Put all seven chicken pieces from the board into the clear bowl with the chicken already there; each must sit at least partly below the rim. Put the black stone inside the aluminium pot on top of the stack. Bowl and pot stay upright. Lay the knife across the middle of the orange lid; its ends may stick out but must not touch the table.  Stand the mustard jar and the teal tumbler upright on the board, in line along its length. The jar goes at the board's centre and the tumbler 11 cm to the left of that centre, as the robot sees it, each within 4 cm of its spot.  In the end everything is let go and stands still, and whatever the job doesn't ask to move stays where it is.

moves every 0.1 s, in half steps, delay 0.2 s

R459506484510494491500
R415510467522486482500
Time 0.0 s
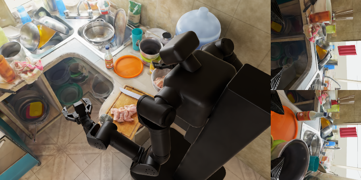C555 R527764502421528555557497582095e645735415 L409761415446527580584503555095e522755330

R379506451528478480500e466554613 Le487488468
R368506448531476477500e444560624 Le484486457
R364504447535474474500 L504508501
R360498448535474476500 L503504503
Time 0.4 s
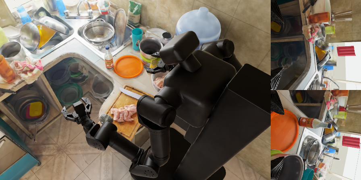C555 R514767497422531554550481584095e642741425 L409760415446526580583502556095e521755328

R361496450535474476500 Le485486467
R361496450535476476500 Le481482460
R361496450535476476500 L501504498
R360496448535474476500
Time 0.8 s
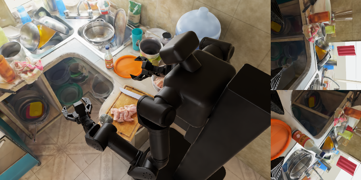C555 R485772485420537548525448582095e618752448 L409761415446526580583503555095e519753324

R361494452537474476500
R361496452537476476500 Le485484469
R369490458541474475500 Le485484469
R376484462542472472500 L502504499
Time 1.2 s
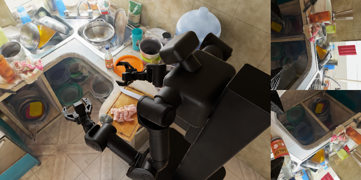C555 R459775475421543543498428569095e587752461 L409761415446527580583503555095e518752322

R405472484547472473500
R427462497547470475500
R454460514548470477500
R471454522550470477500 Le489488480
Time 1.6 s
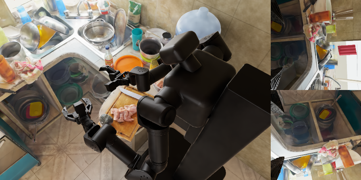C555 R440776468422548540473416547095e562741468 L409761415447527580584503555095e517751319

R485454529550470477500 Le489488480
R492450533548468477500
R503452536548468477500
R508450539548468477500
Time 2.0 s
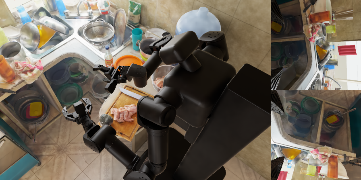C555 R435770470423551538447415505095e550720481 L409761415446527580584503555095e516749316

R515452540548468477500
R518448543548468477500e517406549
R522452544546468478500e526410545
R525456547544470478500 Le493492489
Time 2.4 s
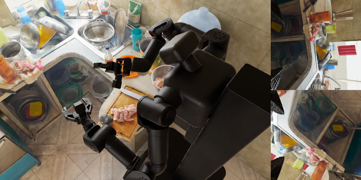C555 R438762475423553537436431465095e549699492 L409761415446527580584503555095e515749316

R526454545546470478500 Le493492487
R526450543546470478500
R528450544545470476500
R529448546545468476500
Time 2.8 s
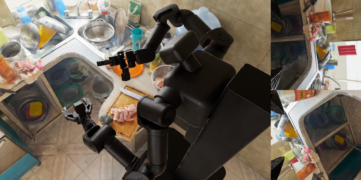C555 R443756482424555535439460432095e554681499 L409761415446527580584503555095e515748315

R532448550543468476500e546412509
R536450550541468477500e549418504
R545452554539468475500
R552452557538466471500
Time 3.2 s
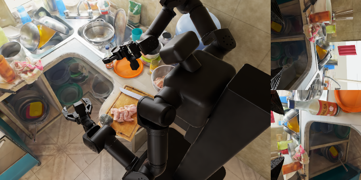C555 R449749489427558535452491413095e560664500 L409761415446527580584503555095e515748315

R567452565533466468500 L529522509493512498500
R579454572529466468500 L561544519489526497500
R596466580517472464500 L589564507482538494500
R606478581509476463500e577458494 L604576493476544494500
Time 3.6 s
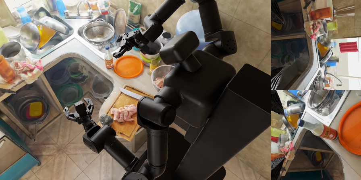C555 R464743500433568530483526405095e572645498 L413763416452529583587504549095e514746312

R610490580499484463500e568478501 L602572463474548495500
R612504572486492464500 L600564440476550494500
R609510566483494465500 L578554413474544495500
R609514566483494465500 L568544399476540496500
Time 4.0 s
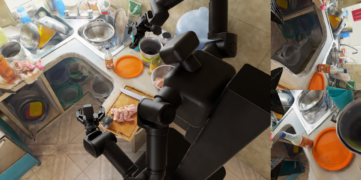C555 R484742512448583522507530405095e585637496 L433775416479542588598505521095e512739303

R585512554488496472500 L551530404481534497500
R563510541493498481500 L540526411482528496500
R537506523495498489500e506508507 L524514434488518501500
R523504515496500493500 L514510451492512500500
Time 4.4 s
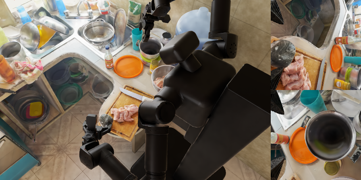C555 R507746524471595508519514403095e589636496 L451785396511556582599501486095e510727292

R507502504 L505502474496506501500
L493498489
L493496498
L494496500
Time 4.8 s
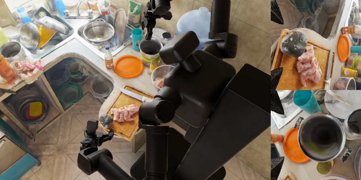C555 R511746527476597505520510403095e589637497 L454787388518560578598499478095e510723289

L494496500
L496496499
hold
hold
hold
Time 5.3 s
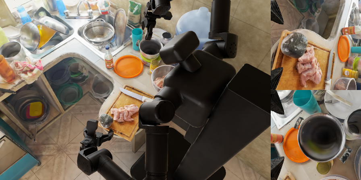C555 R511746527476597505520510403095e589637497 L454787388517560578598500478095e510723289

hold
L502510516
L504522532498502499500
L513530542
L511532543499504498500
L514532538
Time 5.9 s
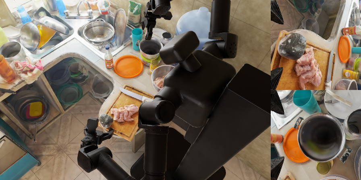C555 R511746527476597505520510403095e589637497 L453789392517561578598501478095e508724290

L513528534
L513528532
L513528532
L512526528
